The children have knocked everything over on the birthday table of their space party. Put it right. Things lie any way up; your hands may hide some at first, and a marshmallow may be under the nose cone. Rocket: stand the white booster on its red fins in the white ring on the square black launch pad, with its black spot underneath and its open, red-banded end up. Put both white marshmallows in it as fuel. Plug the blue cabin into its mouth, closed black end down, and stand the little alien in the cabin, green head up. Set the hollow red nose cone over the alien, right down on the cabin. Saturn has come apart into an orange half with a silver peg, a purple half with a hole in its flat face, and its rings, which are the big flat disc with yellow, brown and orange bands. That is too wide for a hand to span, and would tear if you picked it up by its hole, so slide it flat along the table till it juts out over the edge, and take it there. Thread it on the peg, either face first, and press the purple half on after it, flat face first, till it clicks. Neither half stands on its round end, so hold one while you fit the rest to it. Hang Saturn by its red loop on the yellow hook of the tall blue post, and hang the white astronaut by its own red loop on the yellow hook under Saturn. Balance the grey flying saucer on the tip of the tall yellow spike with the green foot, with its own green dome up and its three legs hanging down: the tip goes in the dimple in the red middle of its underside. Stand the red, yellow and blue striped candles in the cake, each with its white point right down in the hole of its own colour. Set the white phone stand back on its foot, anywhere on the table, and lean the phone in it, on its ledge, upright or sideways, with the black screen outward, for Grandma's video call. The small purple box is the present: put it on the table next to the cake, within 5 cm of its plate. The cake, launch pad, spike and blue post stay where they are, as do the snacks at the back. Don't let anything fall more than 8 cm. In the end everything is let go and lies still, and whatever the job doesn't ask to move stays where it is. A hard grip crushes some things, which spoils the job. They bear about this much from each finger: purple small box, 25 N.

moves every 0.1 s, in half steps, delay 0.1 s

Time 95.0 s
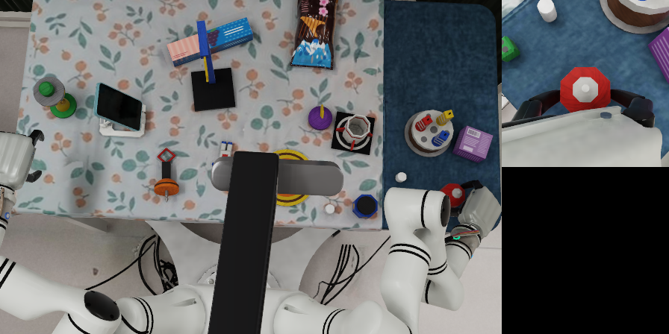C579 R618854300465586537573500569051e576772282 L388816316530593522511474596062e383728261

R498512502
R500506502
hold
Re484510501
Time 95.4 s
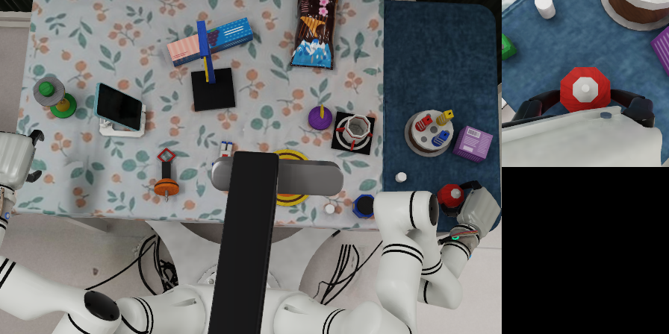C579 R618856300466587536573500569051e572775282 L388816316530593522511474596062e383728261

Re484510501
hold
hold
hold
